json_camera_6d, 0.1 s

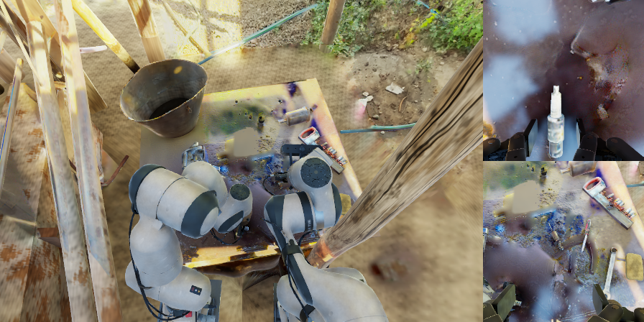R 178 59 1011, 3 9 100, 100 3 -4, 89. L 1 294 1304, 1 54 84, 20 -83 52, 49. Camera 1273, -1 -54 -84
{"right": {"position": [0.178, 0.059, 1.011], "rotation": [0.035, -0.996, 0.088, 0.999, 0.032, -0.037], "gripper": 0.089}, "left": {"position": [0.001, 0.294, 1.304], "rotation": [-0.980, -0.160, 0.117, 0.198, -0.828, 0.524], "gripper": 0.049}}

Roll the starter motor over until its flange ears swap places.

{"right": {"position": [0.178, 0.059, 1.011], "rotation": [0.035, -0.996, 0.088, 0.999, 0.032, -0.037], "gripper": 0.089}, "left": {"position": [0.000, 0.293, 1.302], "rotation": [-0.979, -0.166, 0.118, 0.203, -0.826, 0.526], "gripper": 0.050}}
